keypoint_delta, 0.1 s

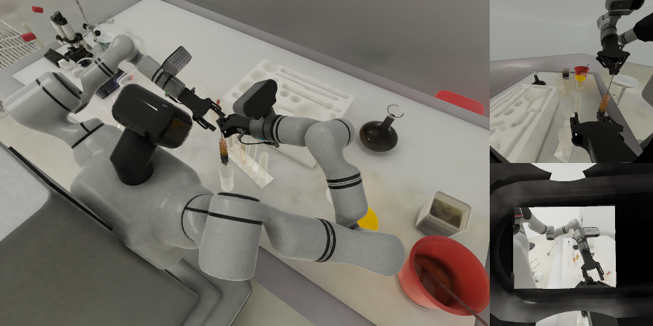R -64 527 468, -67 50 55, 63 0 78, 3. L -92 628 565, 77 53 -36, -43 0 -90, 55. Camera 902, 0 84 54, 100 0 0

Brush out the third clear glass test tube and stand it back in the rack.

R499507502503498504498498497 L500500500498500496502500504
